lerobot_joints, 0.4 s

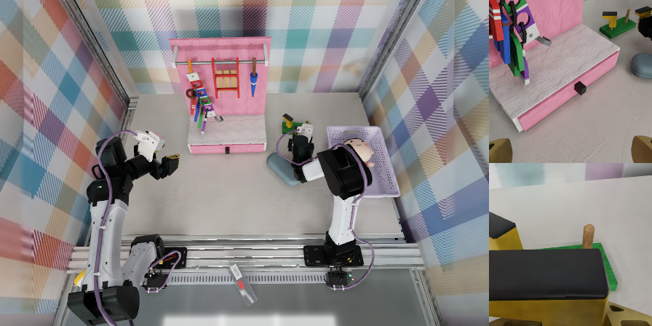R joints 18 114 43 50 29 9, 474 -243 72, 92 -23 -31, -23 -97 3, 24. L joints 8 49 52 -37 41 24, 267 232 282, 71 -57 -42, -62 -78 1, 64. Camera -161 1 954, 50 0 -87, -1 -100 -1
{"right_j1.pos": 18.0, "right_j2.pos": 114.4, "right_j3.pos": 43.5, "right_j4.pos": 50.5, "right_j5.pos": 29.3, "right_j6.pos": 8.7, "right_grip.pos": 25, "left_j1.pos": 8.0, "left_j2.pos": 48.8, "left_j3.pos": 52.2, "left_j4.pos": -37.1, "left_j5.pos": 40.9, "left_j6.pos": 24.2, "left_grip.pos": 69}

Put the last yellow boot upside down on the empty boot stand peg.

{"right_j1.pos": 16.8, "right_j2.pos": 114.7, "right_j3.pos": 43.7, "right_j4.pos": 58.6, "right_j5.pos": 30.6, "right_j6.pos": 7.6, "right_grip.pos": 0, "left_j1.pos": 8.0, "left_j2.pos": 48.8, "left_j3.pos": 52.2, "left_j4.pos": -37.1, "left_j5.pos": 40.9, "left_j6.pos": 24.2, "left_grip.pos": 69}
